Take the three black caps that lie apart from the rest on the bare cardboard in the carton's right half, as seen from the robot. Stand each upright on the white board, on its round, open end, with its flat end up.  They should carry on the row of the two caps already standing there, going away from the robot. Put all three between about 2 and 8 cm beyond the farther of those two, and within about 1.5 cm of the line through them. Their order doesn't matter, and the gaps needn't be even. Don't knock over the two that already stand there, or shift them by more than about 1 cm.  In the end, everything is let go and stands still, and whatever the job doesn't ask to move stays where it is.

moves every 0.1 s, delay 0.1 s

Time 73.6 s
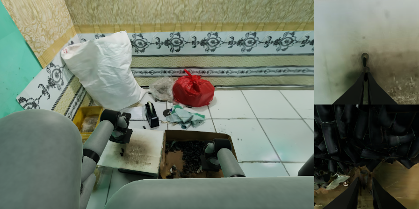C545 R559705332500600506600500495018e555610265 L453674356503598522598502478005e442598274

R501505501 L503503500
R500505501 L503503500
R499505501 L503503499
R499503501 L504502498
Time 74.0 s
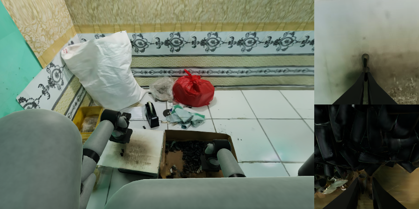C545 R559706333500600506600500495018e555610266 L453674357502597522598503478004e442598274

L503502499
L503501500
L503501500
L502501500
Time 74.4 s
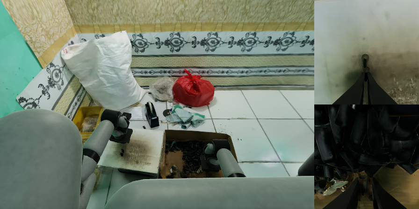C545 R559706333500600506600500495018e555610267 L453674357502597522598503478004e442598274

L502501499
L502501499
L501501499
L501502499
L501502499
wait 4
R499502500500500500496
R498502500 L501502500
R497502500500500500493 L501502500500500501523
R497502499 L501502500500500500523
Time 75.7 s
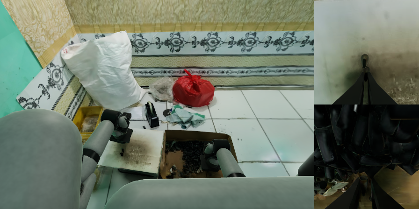C545 R559706333501600506600500495013e555609267 L454674357503597522597502477013e442598274

R497501499 L498494500500500500514
R498501498 L494486501
R498501497 L496481502
R498501496 L494482502
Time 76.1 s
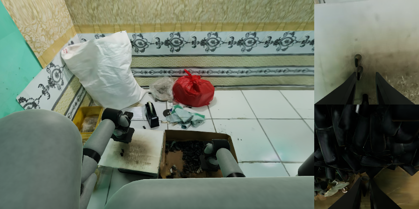C545 R559706333501600507600500495011e554610267 L456670357505597522597500476026e442598274

R498501496 L493485502
R499502495 L492487502500499503500
R499502496 L492491501500499503500
R499501494 L493495502
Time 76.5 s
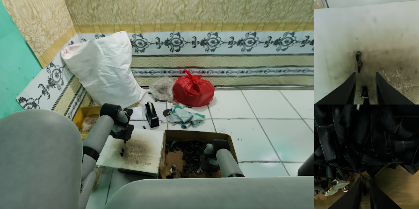C545 R559706333500600507600500495011e554610266 L456666357505597522597500476026e441598274

R499501491 L492497502
R499502491e494503493 L492498501
R499503493498499500504e494502497 L493498500
R497502495 L493498500
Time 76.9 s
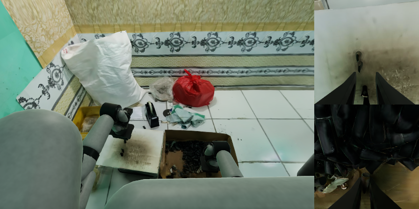C545 R559706332501600507600499496012e553610264 L455666357504598522597501477026e441598273

R497501499 L495499501
R499502501 L497500501
R499501503
R499502503
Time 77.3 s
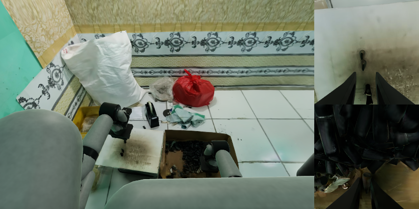C545 R558706332501600506600500496014e553610265 L454665357503598522597502477026e441597273

R499502503
R499502502
R499502502
R500502502
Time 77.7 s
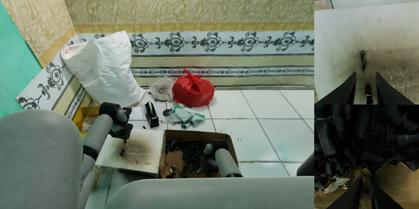C545 R558706332501600505600500496014e553610266 L454665357503597522597502477026e441597273

R499502502
R498502502
R498502502
R498502502
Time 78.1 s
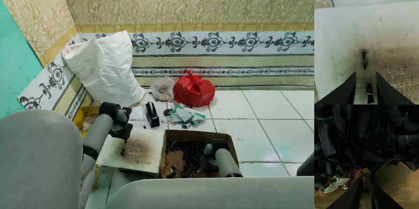C546 R564705329501600505600499495014e557609263 L459664354503597522597502477026e446596271

R497502502
R497502502
R498502502
R498502502
R498502502
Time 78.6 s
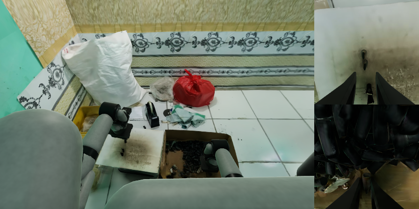C546 R564705329501600505600499495014e557609263 L459664354503597522597502477026e446596271

R500501501501500500496
R501501499
R501500500501500501495
hold
hold
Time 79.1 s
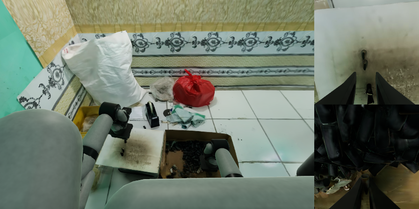C546 R564705330500600506600500495009e557609263 L459664355503597522597502477026e446596271

R500501498
hold
R500500498
R499498497
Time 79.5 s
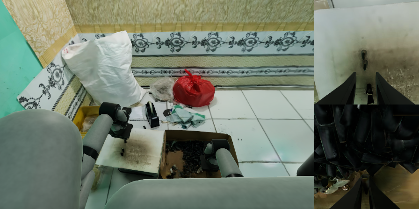C545 R559706333500600506600500495009e553610266 L454665357503597522597502477026e441597274

R498496497
R497499495
R496501493
R497503492
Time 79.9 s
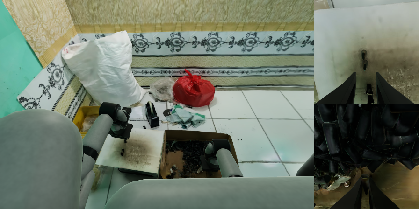C545 R558705332500600507600501495009e553611264 L454665357503597522597502477026e441597274

R498504494
R499503497
R499502499
hold
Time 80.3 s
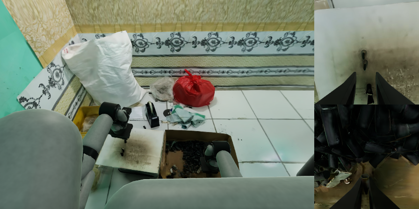C545 R558706330500600506600501495009e552611263 L454665357503597522597502477026e441597274

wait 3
R500502500
R500502500
R499502500500500499509
R500501501501500499508
R500501501500500500506
hold
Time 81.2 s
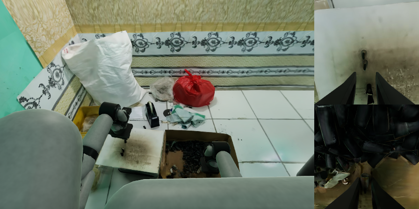C545 R558706330501600506600499495016e552611263 L454665357503597522597502477026e441597274

hold
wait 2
R501500501
R501501504
R501501507
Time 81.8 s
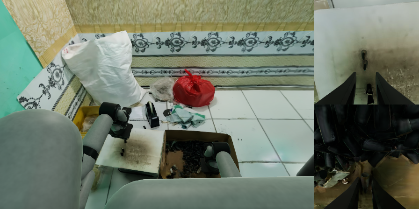C545 R558706329501600505600499496016e552611263 L454665357503597522597502477026e441597274

R500500509
R500500511
R500500510
R500500510503500500500
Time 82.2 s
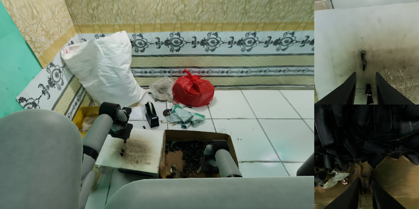C545 R558706330501600503600500496017e553610265 L454665357503597522597502477026e441597273

R500500509504500500500
R500500509504500500500
R500500509504500500500
R500500509504500500500
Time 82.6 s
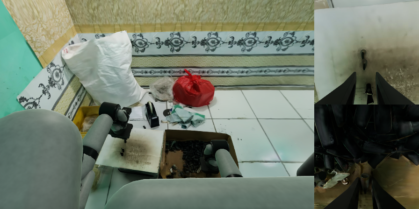C546 R563705327501600503600500495017e557609263 L460664355503597522597502477026e446596271

R500500509503500500500
R501500508503500500500 B502501505
R502500508503500500500 B501501507
R502500508503500500500 B501501508
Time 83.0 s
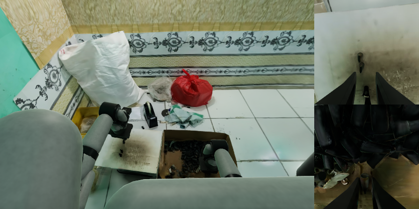C545 R557706330500600503600500495017e552610266 L454665357503597522597502477026e441597273

R502500508503500500500 B501501506
R501500509503500500500
R501500509503500500500
R502500508504500500500
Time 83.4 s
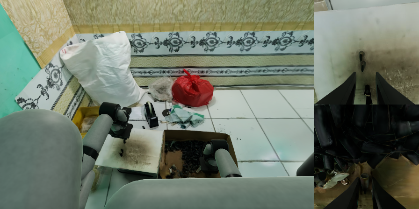C545 R558706330500600503600500495017e552610266 L455665358503597522597502477026e441597274

R502500508504500500500 B502501508
R502500506 B502501510
R502500506 B502501507
R501500507
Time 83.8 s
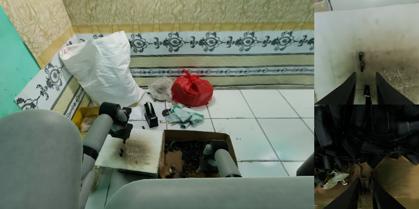C545 R557706330500600503600500495017e552610266 L454665357503597522597502477026e441597274

R501500508
R500500508
R501499504
R503498500
R502498498
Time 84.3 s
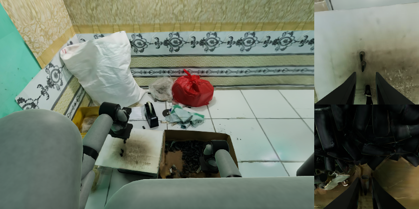C545 R558706332501600506600500495017e552610265 L454665358503597522597502477026e441597274

R501499496
R498498496
R498497501
R499498504
